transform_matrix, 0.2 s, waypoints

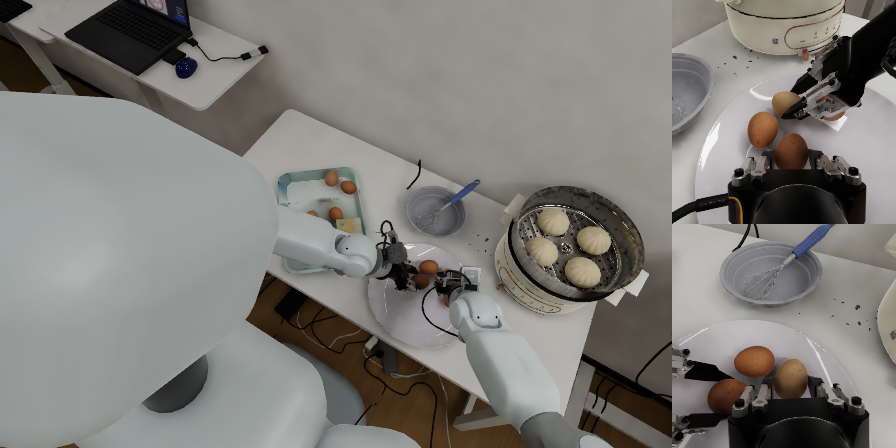R 556 -229 31, 56 26 -79, 43 -90 0, 42. L 506 -168 30, 40 -51 -77, -78 -62 0, 43. Camera 31 -186 1071, 42 26 -87, 53 -85 0
right matrix: 0.711 0.431 0.556 0.556 0.342 -0.902 0.262 -0.229 0.614 0.003 -0.789 0.031; gripper: 0.042
left matrix: 0.478 -0.784 0.396 0.506 -0.599 -0.621 -0.506 -0.168 0.643 0.005 -0.766 0.030; gripper: 0.043

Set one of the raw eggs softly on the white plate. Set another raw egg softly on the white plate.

right matrix: 0.713 0.434 0.551 0.554 0.344 -0.901 0.264 -0.228 0.611 0.001 -0.792 0.029; gripper: 0.031
left matrix: 0.476 -0.785 0.396 0.506 -0.600 -0.619 -0.507 -0.168 0.643 0.004 -0.766 0.030; gripper: 0.033
